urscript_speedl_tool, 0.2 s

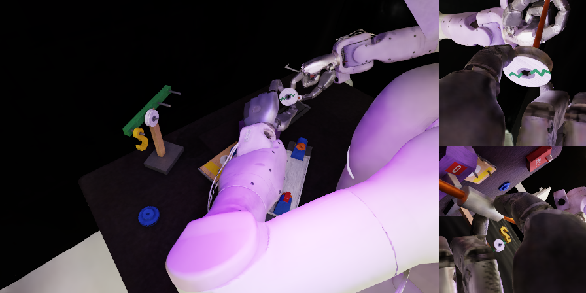R 260 508 665, -37 77 -52, 80 -1 -60, 14, tips -52 -84 193, -47 -103 193, -28 -77 100, -9 -79 93, 10 -87 83. L 178 433 553, 60 41 69, -54 -42 72, 43, tips -53 71 198, -54 127 200, -23 75 103, -3 77 97, 16 85 87. Camera 703, 0 75 66, 100 1 0

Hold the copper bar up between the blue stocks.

speedl(in_tool([0.000, 0.000, 0.000, 0.00, 0.00, 0.00]), a=5) # right
rq_move(255) # right
set_thumb([0.000, 0.000, 0.000]) # right
set_index([0.000, 0.000, 0.000]) # right
set_middle([0.000, 0.000, 0.000]) # right
set_ring([0.000, 0.000, 0.000]) # right
set_little([0.000, 0.000, 0.000]) # right
speedl(in_tool([0.005, 0.002, 0.014, 0.00, 0.00, 0.00]), a=5) # left
rq_move(255) # left
set_thumb([0.000, 0.000, 0.000]) # left
set_index([0.000, 0.000, 0.000]) # left
set_middle([0.000, 0.000, 0.000]) # left
set_ring([0.000, 0.000, 0.000]) # left
set_little([0.000, 0.000, 0.000]) # left
